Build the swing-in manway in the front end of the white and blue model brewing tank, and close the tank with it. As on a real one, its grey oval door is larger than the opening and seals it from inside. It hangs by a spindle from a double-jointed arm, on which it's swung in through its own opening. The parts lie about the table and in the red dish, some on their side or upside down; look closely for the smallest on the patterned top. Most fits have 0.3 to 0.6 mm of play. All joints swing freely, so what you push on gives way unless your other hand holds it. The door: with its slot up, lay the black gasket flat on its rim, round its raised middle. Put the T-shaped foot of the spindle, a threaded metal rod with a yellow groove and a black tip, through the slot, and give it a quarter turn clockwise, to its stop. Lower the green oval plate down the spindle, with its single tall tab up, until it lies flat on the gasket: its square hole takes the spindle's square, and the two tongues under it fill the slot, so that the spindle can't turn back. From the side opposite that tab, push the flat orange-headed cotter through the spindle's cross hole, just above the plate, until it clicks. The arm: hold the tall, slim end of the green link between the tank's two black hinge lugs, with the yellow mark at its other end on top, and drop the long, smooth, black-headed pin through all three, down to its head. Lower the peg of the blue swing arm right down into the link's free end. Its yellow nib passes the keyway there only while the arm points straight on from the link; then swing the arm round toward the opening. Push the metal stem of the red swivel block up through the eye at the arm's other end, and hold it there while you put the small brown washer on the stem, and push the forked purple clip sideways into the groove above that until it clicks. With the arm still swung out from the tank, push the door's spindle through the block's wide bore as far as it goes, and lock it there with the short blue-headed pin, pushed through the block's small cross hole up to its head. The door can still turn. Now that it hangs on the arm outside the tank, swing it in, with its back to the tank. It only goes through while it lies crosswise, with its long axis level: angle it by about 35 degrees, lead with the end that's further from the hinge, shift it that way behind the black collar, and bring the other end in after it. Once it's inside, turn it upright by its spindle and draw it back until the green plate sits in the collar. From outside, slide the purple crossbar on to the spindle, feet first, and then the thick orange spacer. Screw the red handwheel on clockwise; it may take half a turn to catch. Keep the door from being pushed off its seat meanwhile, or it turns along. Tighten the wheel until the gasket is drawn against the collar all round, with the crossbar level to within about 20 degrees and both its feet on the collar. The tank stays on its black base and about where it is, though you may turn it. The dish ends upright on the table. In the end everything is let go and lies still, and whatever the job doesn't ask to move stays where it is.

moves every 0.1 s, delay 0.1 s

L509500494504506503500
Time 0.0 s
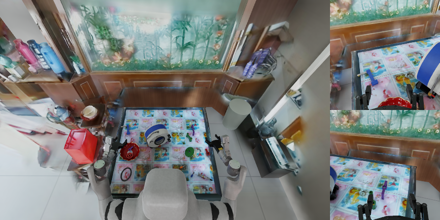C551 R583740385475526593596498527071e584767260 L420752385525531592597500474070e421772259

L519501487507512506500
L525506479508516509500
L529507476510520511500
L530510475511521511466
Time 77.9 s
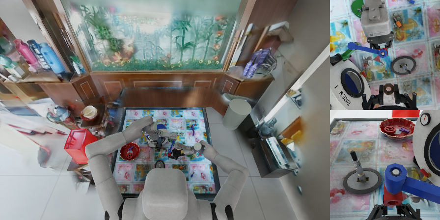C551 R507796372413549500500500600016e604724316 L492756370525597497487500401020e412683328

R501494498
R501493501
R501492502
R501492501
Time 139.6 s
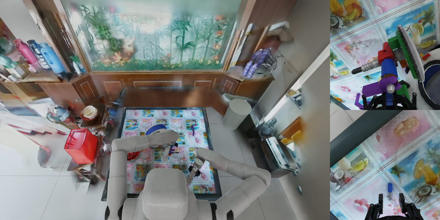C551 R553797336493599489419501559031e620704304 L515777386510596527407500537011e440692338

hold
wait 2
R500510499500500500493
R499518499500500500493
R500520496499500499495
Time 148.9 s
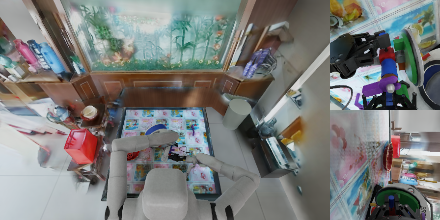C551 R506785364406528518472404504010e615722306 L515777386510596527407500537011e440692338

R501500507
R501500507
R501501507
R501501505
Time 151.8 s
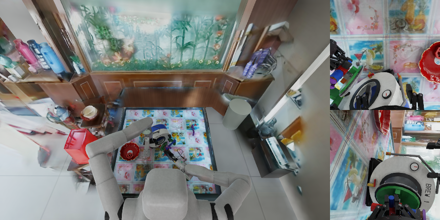C551 R498785376435527571479404518010e609734305 L470768379505600500400505497069e414680328

R490501502498512502491 L441535496491486500500
R496500502499506501491 L444535495491487500500
R500501500 L447533495492487500500
R502501501 L453529496493488500500
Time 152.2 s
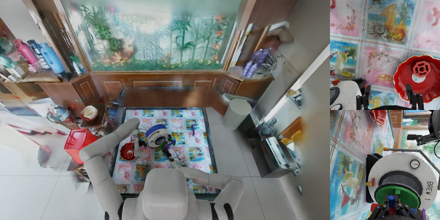C551 R496785378445527579483404521010e604740305 L449780379507599489402504479069e406686325

R502501500 L457527495493489500500
L462523496494491501500
L465521496494492501500
L471517496495494501500
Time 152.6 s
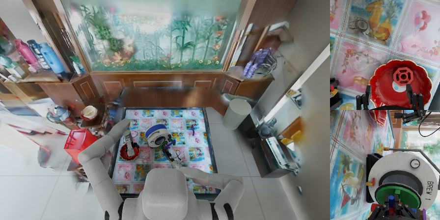C551 R496785378445527579483404521010e604740305 L435790378510598481406503466069e403692325

L474515496496494501500
L481511497497496501500
L483509498498497501500
L490505498
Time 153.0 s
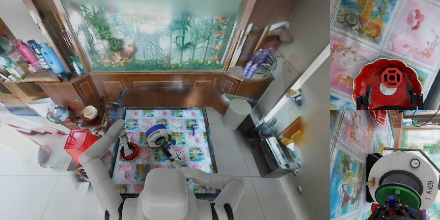C551 R496785378445527579483404522010e604740305 L427794377511597478408502460069e403696325

L494503498
L495502499
L495502499
L496502498
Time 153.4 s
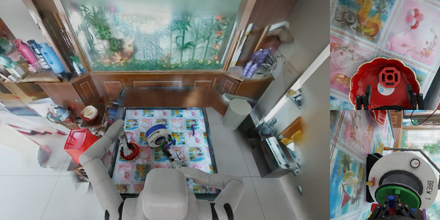C551 R496785378445527579483404522010e604740305 L426795377512597477409501459069e403696325

L496501498
L496501498
L496501499
L496501499
L495501499
L495501499
L495501499
L495501499
L495501499
L496501499
L498501500
hold
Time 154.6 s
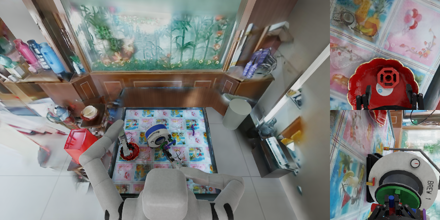C551 R496785378445527579483404522010e604740305 L425795377511597477409501459069e402696325

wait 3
R501500499500500500517
R502500498500500500517
R501500498500500500514
R499498499
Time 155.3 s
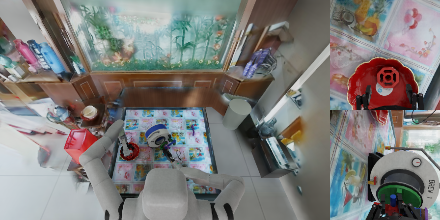C551 R497786378445528579483404522024e605740304 L425795377511597477409501459069e402696325

R499495493
R499493485
R501489483498503503500
R504487486496506506500
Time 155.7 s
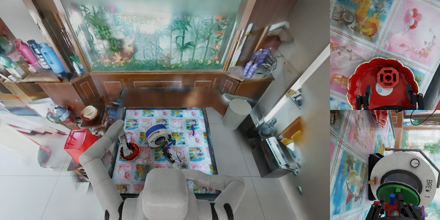C551 R497785374446528579484404523026e606740303 L425795377511597477409501459069e402696325

R507480489492511512500
R511476490489515516500
R511476490489516517500
R512481489488516517500
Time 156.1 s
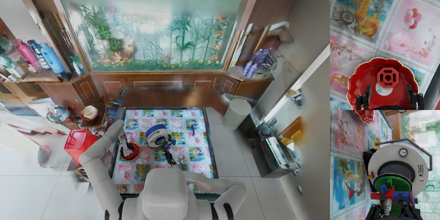C551 R502778370456530584505407536026e606744297 L425795377511597477409501459069e402696325

R511489489488516517500
R510495490489515516500
R509503490489514515500
R508505492490513514500e484525463
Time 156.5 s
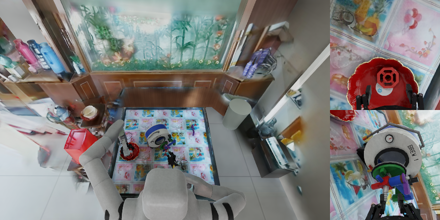C551 R507775367468536588535418546026e604752286 L425795377511597477409501459069e402696325

R507506493492511511500e484521466
R507507492492510510500
R506505494494509509500
R505503497496508507500
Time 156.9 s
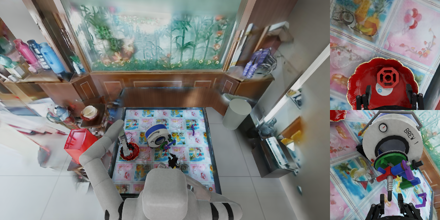C551 R510778364475541588554431548026e598759275 L425795377511597477409501459069e402696325

R503502498497505505500
R502500499498503504500
R501498501500502502500
R500496501
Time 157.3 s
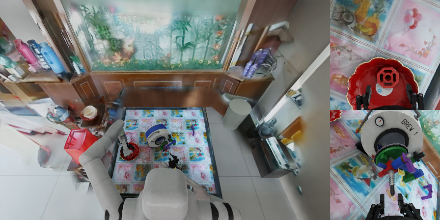C551 R512780362478544587561437548026e596762270 L425795377511597477409501459069e402696325

R500496502
R500496502
R500496502
R500496502
R500496502
R500496502
R500497502
R500498501
